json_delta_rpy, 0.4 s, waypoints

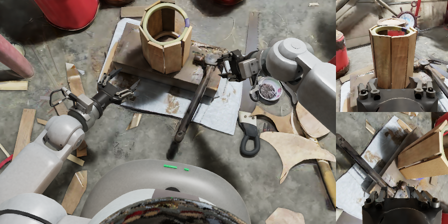R 525 -55 300, 17 46 -87, 77 49 41, 40. L 446 222 276, 82 -34 -45, -38 -93 1, 70. Camera 118 19 1265, 23 5 -97, 22 -98 0

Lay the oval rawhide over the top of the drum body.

{"right": {"position": {"x": -20.7, "y": -113.4, "z": -58.4}, "rotation": {"roll": 12.6, "pitch": -2.1, "yaw": -5.4}, "grip": 0.34}, "left": {"position": {"x": -16.8, "y": 52.8, "z": -11.7}, "rotation": {"roll": 5.3, "pitch": 11.7, "yaw": 2.0}, "grip": 0.73}}
